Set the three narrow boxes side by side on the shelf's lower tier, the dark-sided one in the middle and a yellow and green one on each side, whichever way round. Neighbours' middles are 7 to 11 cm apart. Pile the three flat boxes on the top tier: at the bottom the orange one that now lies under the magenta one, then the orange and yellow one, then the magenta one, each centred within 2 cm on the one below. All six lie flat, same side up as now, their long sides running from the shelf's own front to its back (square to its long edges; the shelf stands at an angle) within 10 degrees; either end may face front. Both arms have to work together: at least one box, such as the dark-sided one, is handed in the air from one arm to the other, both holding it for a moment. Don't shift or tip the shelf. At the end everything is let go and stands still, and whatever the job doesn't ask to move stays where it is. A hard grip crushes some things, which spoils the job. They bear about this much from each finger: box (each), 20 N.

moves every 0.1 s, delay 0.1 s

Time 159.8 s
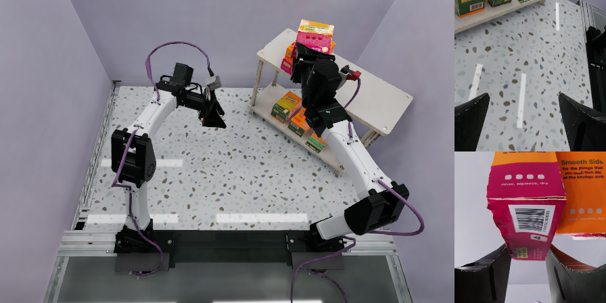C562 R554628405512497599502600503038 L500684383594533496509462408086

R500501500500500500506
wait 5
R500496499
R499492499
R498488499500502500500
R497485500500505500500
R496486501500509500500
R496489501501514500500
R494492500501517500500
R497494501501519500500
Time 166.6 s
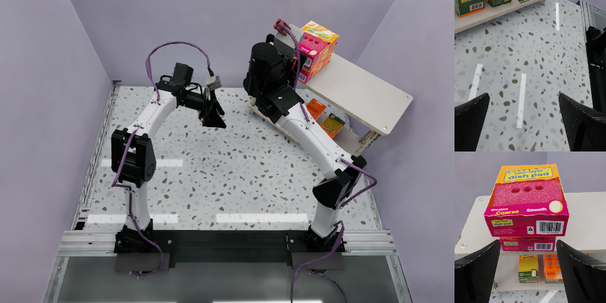C562 R552627393563501577577499437067 L500684383594533496509462408086

R496503505
R495505506
R496506505
R497504504
hold
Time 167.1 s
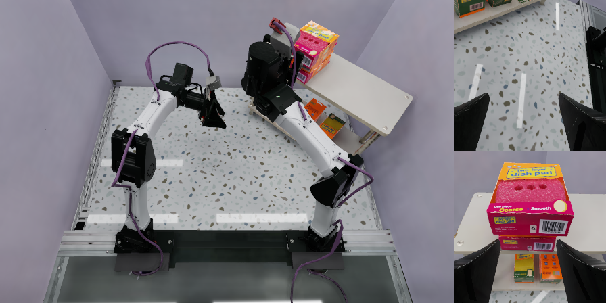C562 R551629394563501577577495437067 L500684383594533496509462408086

R500498500
R501497500
R500498500
hold
hold
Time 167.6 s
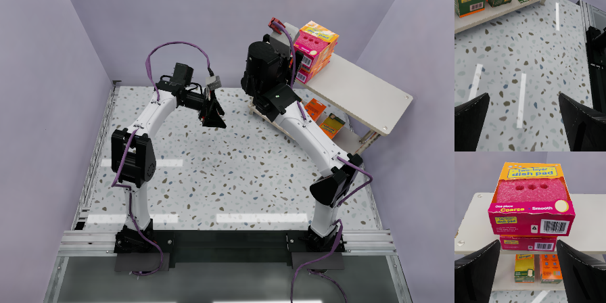C562 R551628394563501577577496437067 L500684383594533496509462408086

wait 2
R505500505
R510499509
R514499513
R516500516
R515502518
R512503519
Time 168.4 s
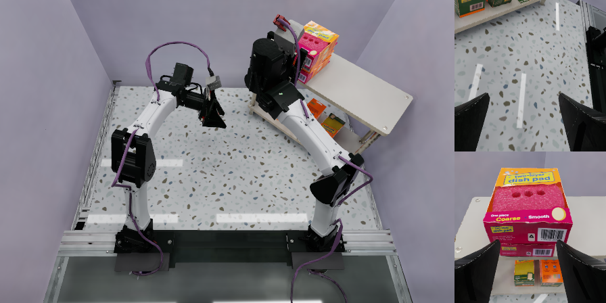C562 R555627396565501576576497435067 L500684383594533496509462408086

R509503518
R509503518
R509502516
R508502514
R502501505
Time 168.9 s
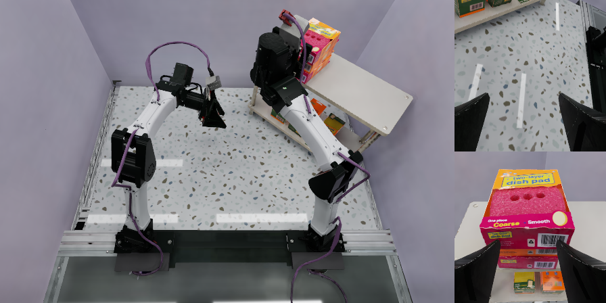C562 R558627401564501577576496436067 L500684383594533496509462408086

R496501496
R490497489
R489495486
R487493483
R491491483
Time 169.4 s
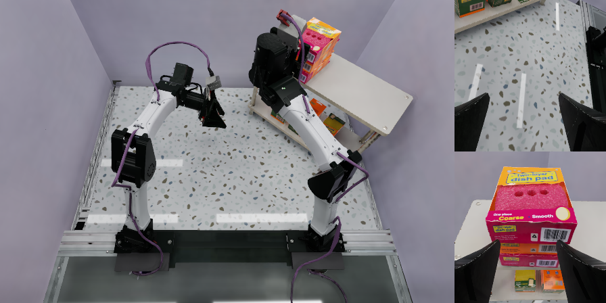C562 R554628399562501578578495438067 L500684383594533496509462408086

R497489484
R500488485
R501489486
R500489486
R500490487
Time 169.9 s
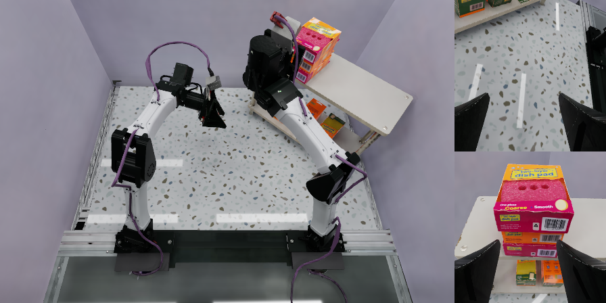C562 R551626396562501578578495438067 L500684383594533496509462408086

R500490487
R502492490
R503493492
R505494493
R505494494
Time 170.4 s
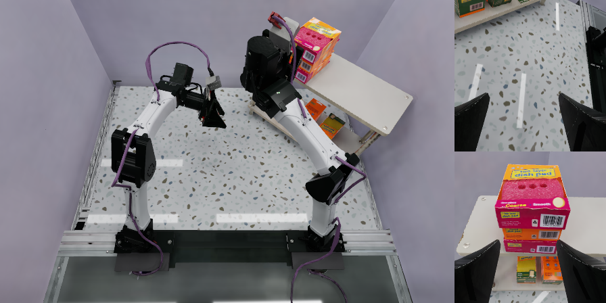C562 R550625394563501578578496437067 L500684383594533496509462408086

R505494494
R505494494
R504494495
R504494495
R504494495
R503495496
R502496497
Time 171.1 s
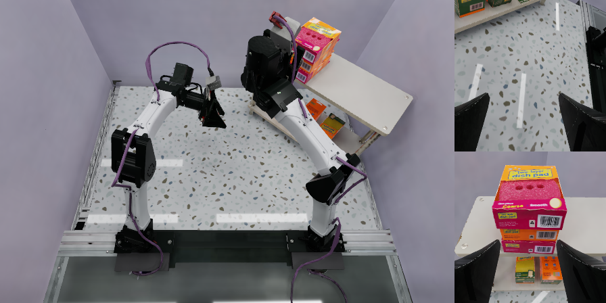C562 R551624393563501577577496437067 L500684383594533496509462408086

hold
R498502501
R498503502
R498503502
R498503502
R498503502
R498503502
R499503502
R499503502
R498503502
R498503502
R499502502
R499502502
R499502502
R499502502
R499502502
R499502502
R499502502
R499502502
R499502502
R499502502
R499501501
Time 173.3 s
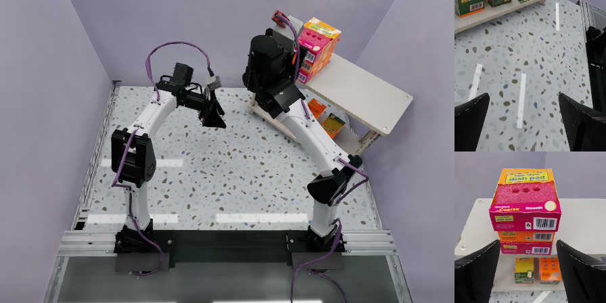C562 R552623393563501577577496437067 L500684383594533496509462408086

hold
hold
hold
hold
hold
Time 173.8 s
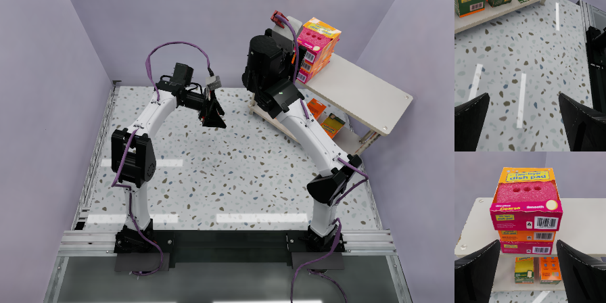C562 R551623393563501577577496437067 L500684383594533496509462408086

done
